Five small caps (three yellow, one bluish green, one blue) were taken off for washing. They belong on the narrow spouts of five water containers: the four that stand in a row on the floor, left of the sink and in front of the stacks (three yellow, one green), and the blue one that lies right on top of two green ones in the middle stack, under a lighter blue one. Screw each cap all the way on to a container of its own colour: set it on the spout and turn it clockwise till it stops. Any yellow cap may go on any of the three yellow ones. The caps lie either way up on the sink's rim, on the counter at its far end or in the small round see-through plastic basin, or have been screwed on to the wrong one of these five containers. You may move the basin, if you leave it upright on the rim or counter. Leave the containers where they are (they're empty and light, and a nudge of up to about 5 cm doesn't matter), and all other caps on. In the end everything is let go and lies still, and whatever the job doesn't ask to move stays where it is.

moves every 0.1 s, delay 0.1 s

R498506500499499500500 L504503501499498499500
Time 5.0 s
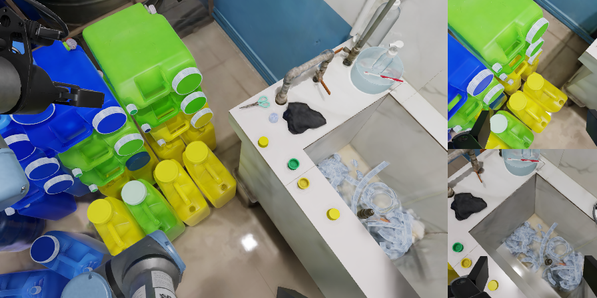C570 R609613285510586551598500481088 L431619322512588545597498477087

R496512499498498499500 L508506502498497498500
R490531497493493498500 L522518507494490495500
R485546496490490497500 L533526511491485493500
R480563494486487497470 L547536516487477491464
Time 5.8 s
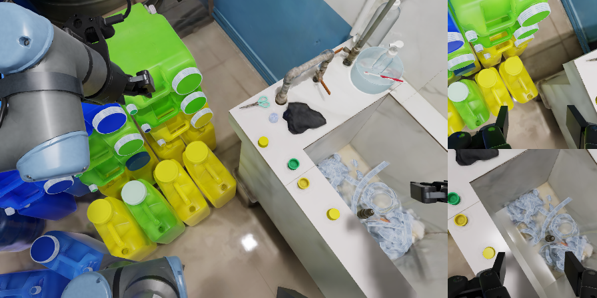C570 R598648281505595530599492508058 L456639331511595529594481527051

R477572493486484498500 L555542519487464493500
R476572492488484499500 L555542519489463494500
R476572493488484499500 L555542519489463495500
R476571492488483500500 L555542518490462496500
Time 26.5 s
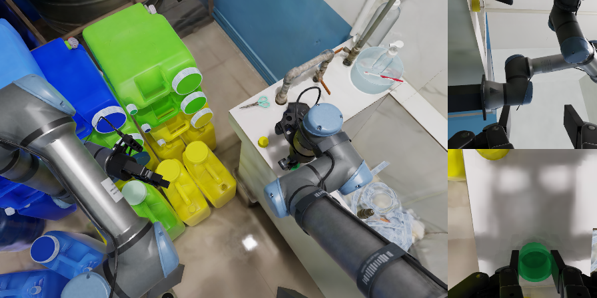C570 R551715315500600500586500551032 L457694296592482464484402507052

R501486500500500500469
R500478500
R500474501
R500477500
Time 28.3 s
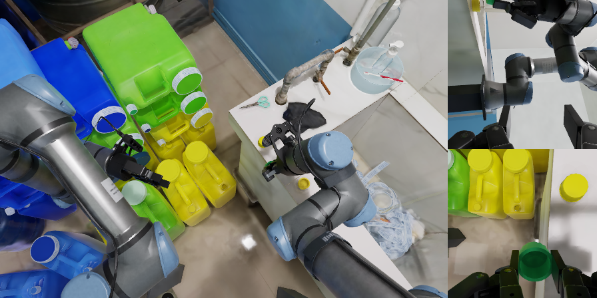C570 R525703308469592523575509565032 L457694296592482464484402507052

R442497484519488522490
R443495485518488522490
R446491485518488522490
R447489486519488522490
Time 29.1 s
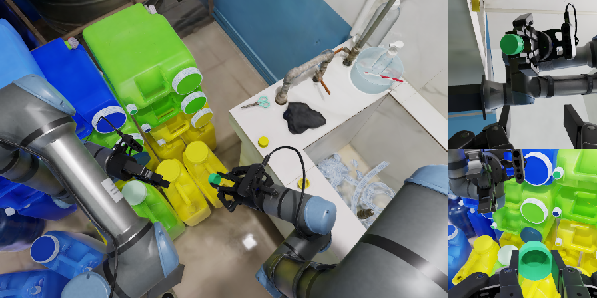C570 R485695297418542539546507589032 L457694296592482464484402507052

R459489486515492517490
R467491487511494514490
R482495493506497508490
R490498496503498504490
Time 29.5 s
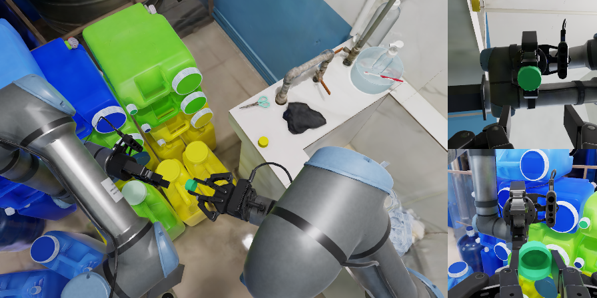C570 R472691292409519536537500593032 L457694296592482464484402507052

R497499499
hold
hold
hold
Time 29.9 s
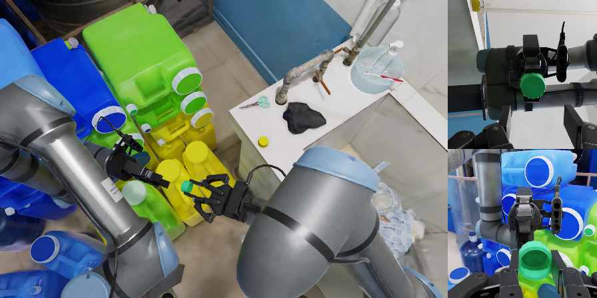C570 R472691292408518536536500593032 L457694296592482464484402507052

hold
L503499499
L505499499
L513498497
L518497496
L525496493
L527496493
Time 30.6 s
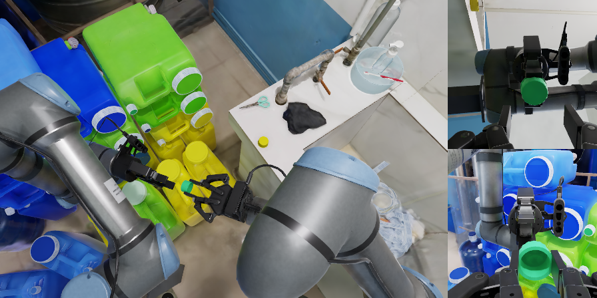C570 R472691292408518536536500593032 L463693294591482464484402507052

L527496493
L525495494
L518496496
L512498497
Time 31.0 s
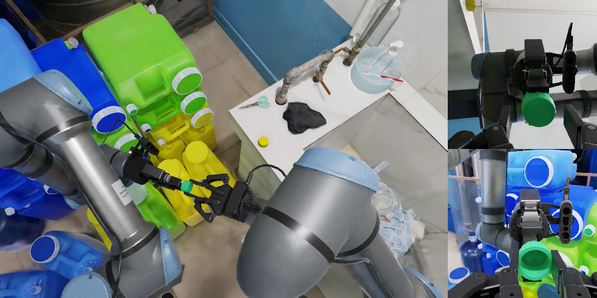C570 R472691292408518536537500593032 L472692292591482464484402507052

L505499499500499500460
L502499500500499500460
L500500501500500500460
L499500501501500500464
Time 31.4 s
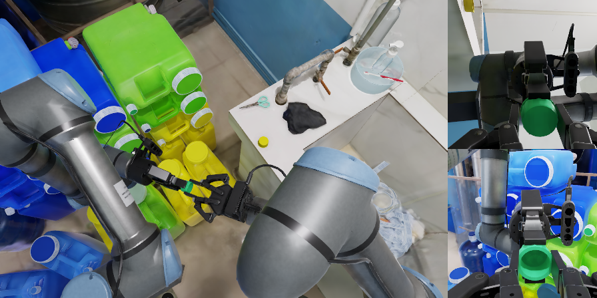C570 R472691292408518536537500593032 L473691292592482464483402507033

R500500500500500501527 L500501500501500501467
R500499500500500501527 L500500500501500501467
R500499500500500501527 L500500500500500501467
R500501500500500500520 L499500501
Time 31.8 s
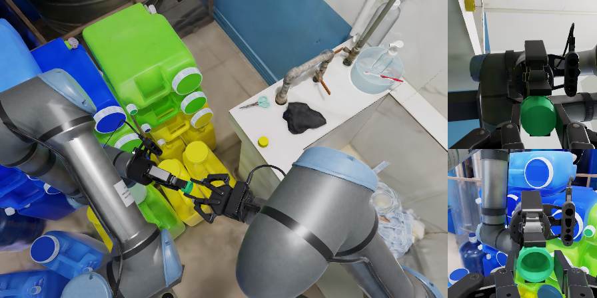C570 R472691292408517536537500593050 L473692292592483464484401507033

R503501499500500499507 L497500501
R506500498 L495501502
R513499495 L489502504
R518497493 L485503507
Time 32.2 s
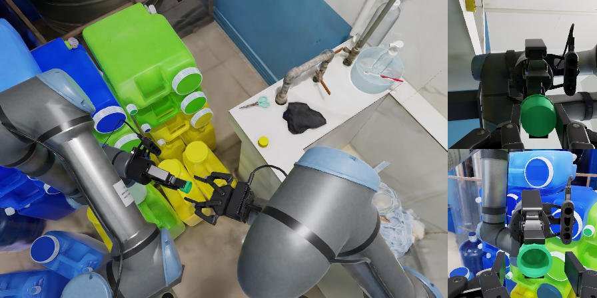C570 R473691291408518536536500593058 L472692292592483464484401507033

R519497492 L485502507
R516497494 L488502505
R509499496 L493501503
R505499499 L496501502
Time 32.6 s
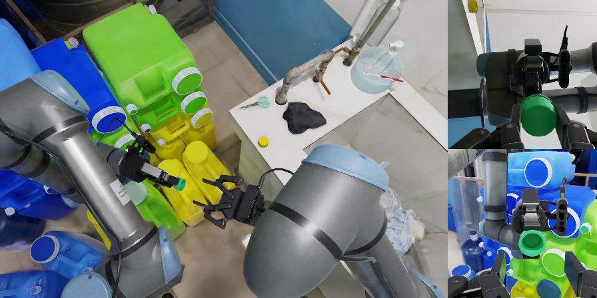C570 R479689289408518536537500593058 L467693294592483464484401507033

hold
hold
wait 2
R502502502498500498500 L498505499500500502490
R505503504496501497500 L497511498500500505490
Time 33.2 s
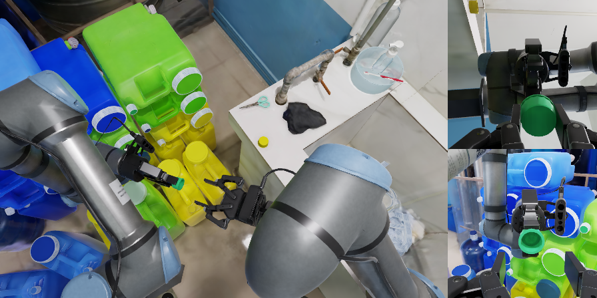C570 R480690289409519536536500593058 L466693295592483464485401507033

R513505514490503491500 L492529494498500513490
R519508521485506487500 L488544492496500520490
R528509531481509482500 L483560490493498528490
R531512533480511481500 L482565489491497531490
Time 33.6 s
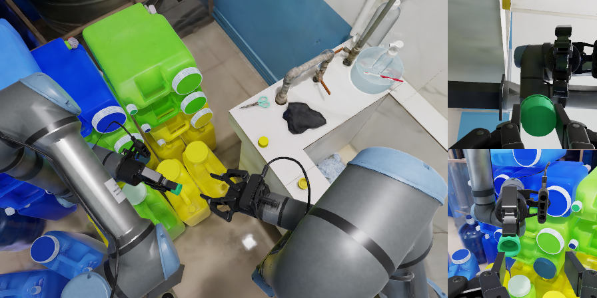C570 R486693296415538537543509590058 L463707292593502465507401512033

R536511536479513479500 L481569488489495533490
R536511535479514479500 L481569488487494533490
R537509534480514478500 L481570488486490533490
R537509533480514478500 L481569488486488533490
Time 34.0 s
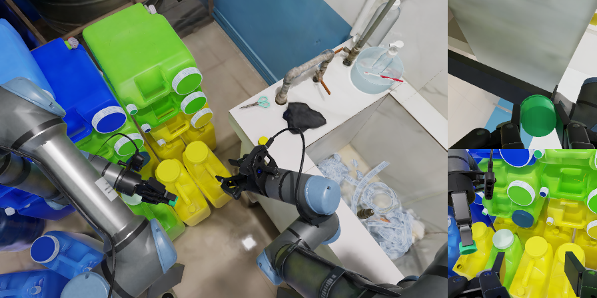C570 R499697309437569535561517577058 L456733287588536469545416529033

R538506531480513478500 L481568488487485533490
R539505531480513478500 L482568488487484533490
R539503530481511477500 L482568488487481532490
R540503530481511477500 L482568488488480532490
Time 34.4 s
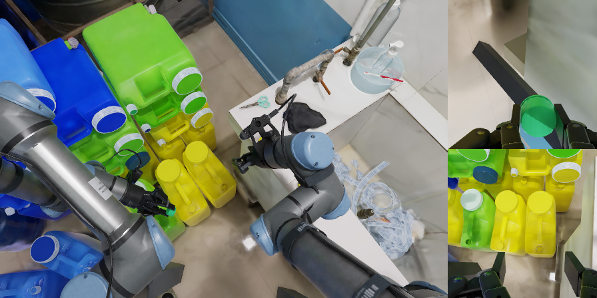C570 R513700320466591522577514562058 L449759283572565476566447553033

R539503529482509478500 L482567488490477531490
R539504527483508479500 L481567488491476531490
R531504522487505483500 L481567489493475530490
R525503517490503487500 L481567489495475530490
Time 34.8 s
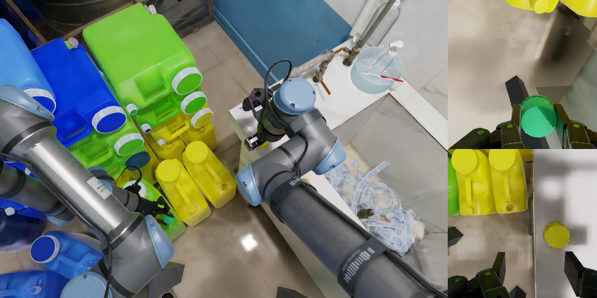C570 R527700330493600504585503552058 L441784278548586484560481578033

R514503509495502493500 L482566490499475529490
R507501505498501496500 L482566491501475529490
R502501501 L483561493503478525490
L485556494504481523490
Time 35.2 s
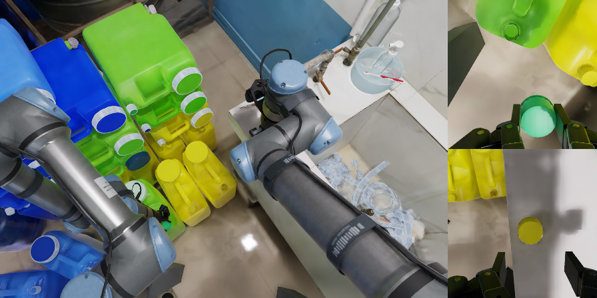C570 R530701332500600500586500551058 L434808275516598494536499593033

L490540495504487516490
L493530497504491512490
L496514499502496505490
L498507500501498502490
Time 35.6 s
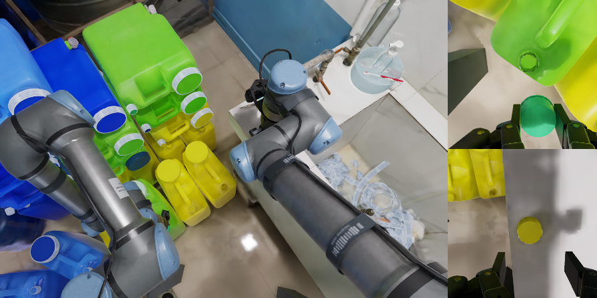C570 R530701333500600500586500551058 L431820273500600500523500597033

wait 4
R499503500 L498502501
R499506501 L496504501
R498515502 L489511501500498500490
R498523503 L483517502500496500490
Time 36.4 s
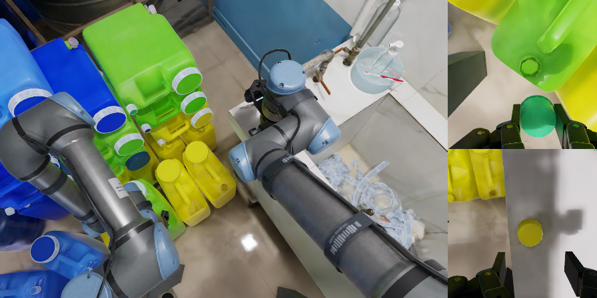C570 R530703333500600500586500551058 L430822274500600500522500597033

R497531504 L479523502500496500490
R496533505 L480524502500496500490
R497529503 L486521501
R498523502 L492518501
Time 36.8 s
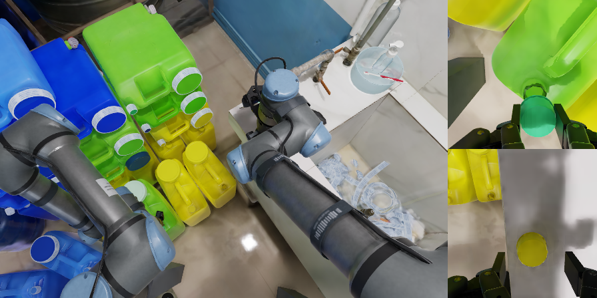C570 R528714335500600500586500551058 L422830274500600500517500599033

R499513501499499500460 L498515500
R500507500499499500460 L499514500
R500501500500500500460 L500509500
R500500499500500500460 L500505500
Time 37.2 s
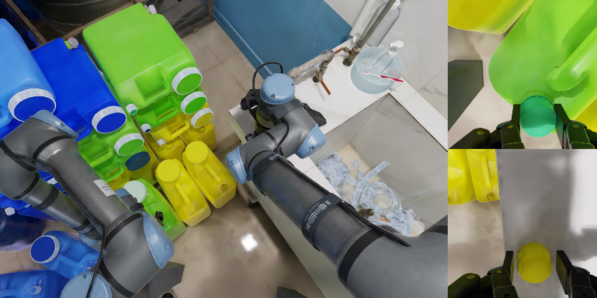C570 R528717335500600500586500551033 L422835274500600500517500599033

R500499499500500500467 L500503500500500500514
R500498499500500500467 L500504500500500500510
R500489500500500500467 L500505500500500500510
R500481500 L500504500500500501507
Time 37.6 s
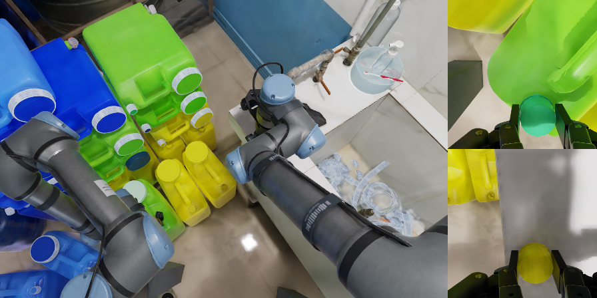C570 R528717335501600500586500551033 L422836275500600500517500599044

R500474500 L500502499
R500474500 L500501499
R499480500
R499488500
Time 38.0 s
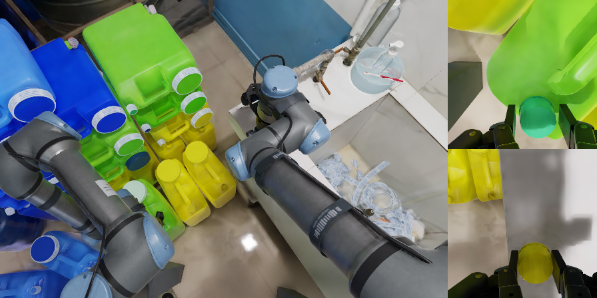C570 R528708335501600500586500551033 L422837274500600500517500599043

R500495500
R500497500
hold
hold
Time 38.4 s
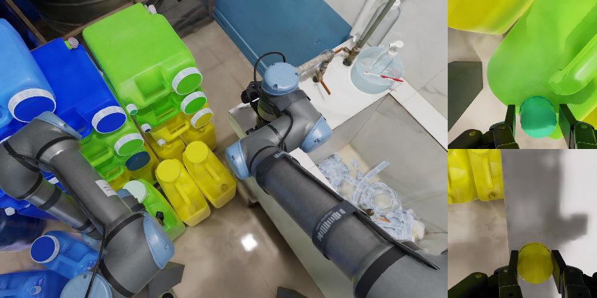C570 R528707335501600500586500551033 L422837274500600500517500599043

hold
hold
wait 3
R495498497500499500490 L500500500500500499460
R490496493500497500490 L500500500500500499460
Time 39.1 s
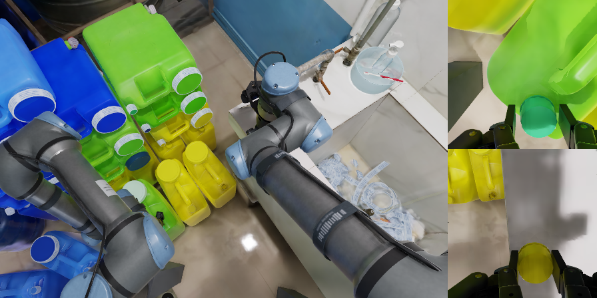C570 R528707335501600500586500551033 L422837274500600500517500599042

R473495481500491500490 L500500501500504500460
R461496470500487500490 L500500501500507500467
R451515464500483500490 L500500501500526500467
R450533466500482500490 L499500501501542500467
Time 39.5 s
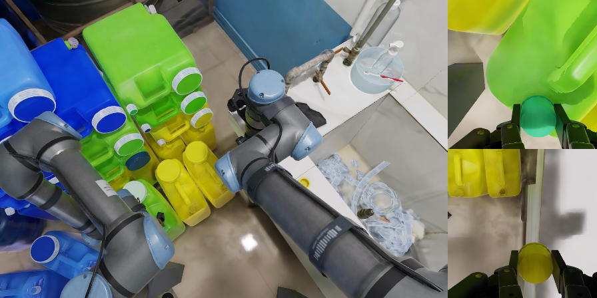C570 R516706326500600500578500563033 L422837274500600499527501596033

R457555472500483500490 L499500502501549500490
R465564477500486500490 L499500501501544500490
R475573483500489500490 L499500501500526500514
R479575485500490500490 L499500501500512500510
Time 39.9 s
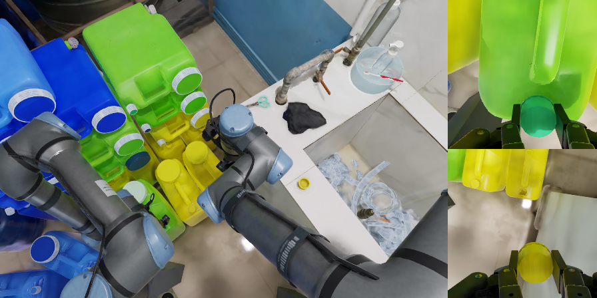C570 R502727317500600501564500576033 L422837274500600500575500567033

R485577488500491499490 L499500501500488500510
R488578490500492499490 L499500502500474500507
R492578494500494499490 L499500502500456500500
R494579496499496500490 L499500502500449500500
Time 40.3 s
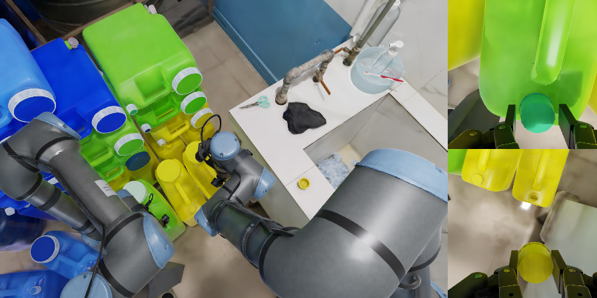C570 R497755313500600501556499583033 L423837274500600500554500584042

R497578500500497500490 L498500501500459500500
R499578502 L498500501500475500500
R503578505 L499500501500492500500
R505578507 L500500501500497500500
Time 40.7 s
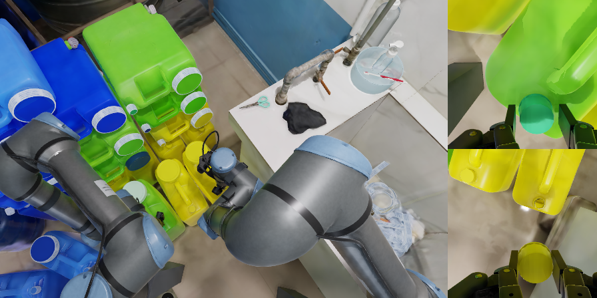C570 R496783314500600501554499584033 L422837274500600500517500599042

R509577509
R510575509499501500490
R511565509499502500490
R511556507499503500490
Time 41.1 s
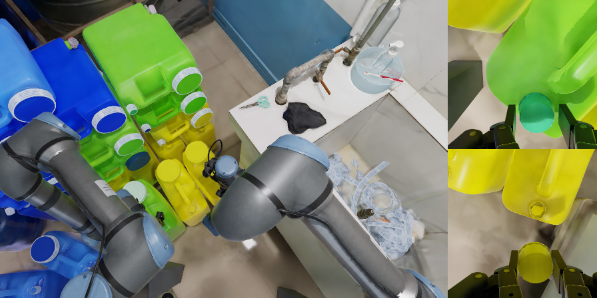C570 R499810318500600500555500584033 L422837274500600500517500598042

R509536505
R506523502
R503509500
R501505499
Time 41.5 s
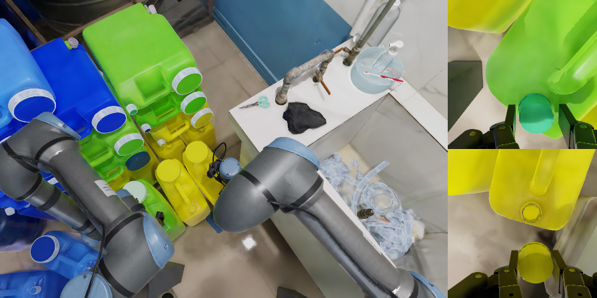C570 R501820319500600500556500583033 L422837274500600500517500598042

hold
hold
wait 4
R499502502500497500490 L500500499500500500460
R497504503500495500490 L499500499500500500460
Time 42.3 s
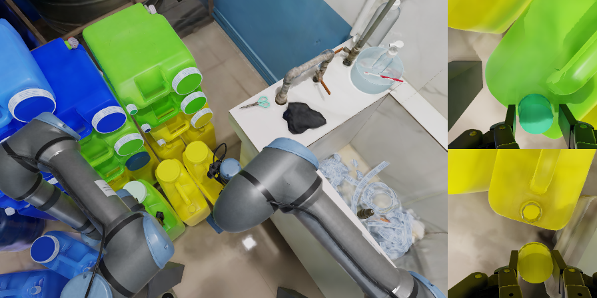C570 R501820319500600500556500583033 L422837274500600500517500598042

R491511507500485500490 L499500498500500500460
R486517510500478500490 L500500498500500500467
R483522512500472500490 L500500499500500500467
R484523511500473499490 L501501499500500500467
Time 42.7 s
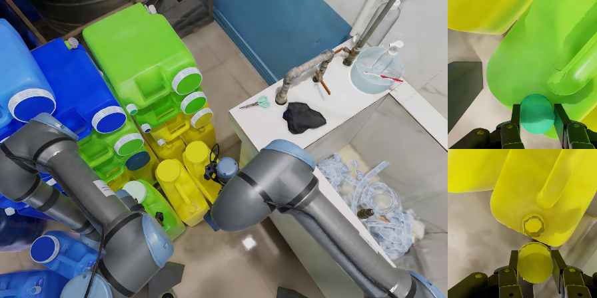C570 R497825323500600500535500594033 L421837274500600500517500598033

R489521507500482499490 L501500499500512500490
R494518504500490499490 L501500499500523500490
R499515501 L501500499500543500490
R500500500500500500490 L500500500500500500490
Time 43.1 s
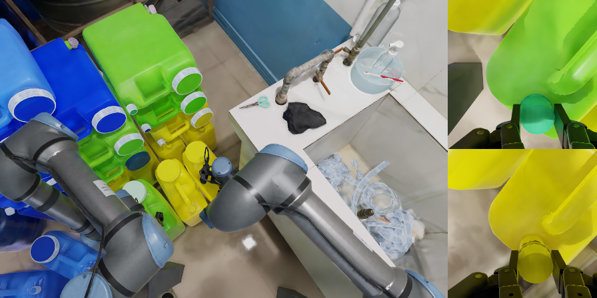C570 R493832325500600500518500598033 L421837274500600500522500598033

R500500500500500500490 L500500500500500500490
R500498500 L500500500500486500490
R498502502 L500500500500503500490
hold
